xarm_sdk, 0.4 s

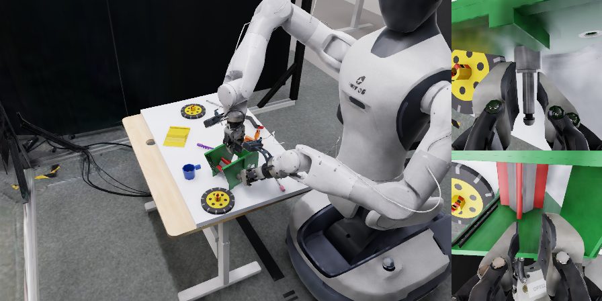R 430 -222 137, 3 2 -100, -95 -32 -4, 17. L 416 -148 61, 44 -61 -66, -90 -25 -37, 15. Camera 880 695 971, -32 -71 -63, -91 41 0
right.set_servo_cartesian([429.8, -221.6, 137.3, -177.9, 0.4, -71.5])
right.set_gripper_position(112)
left.set_servo_cartesian([416.5, -148.5, 60.7, -151.0, -41.0, -94.7])
left.set_gripper_position(104)

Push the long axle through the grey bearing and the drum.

right.set_servo_cartesian([432.3, -222.9, 139.6, -177.5, 0.1, -71.6])
right.set_gripper_position(114)
left.set_servo_cartesian([416.5, -147.2, 58.5, -151.5, -40.8, -94.3])
left.set_gripper_position(95)
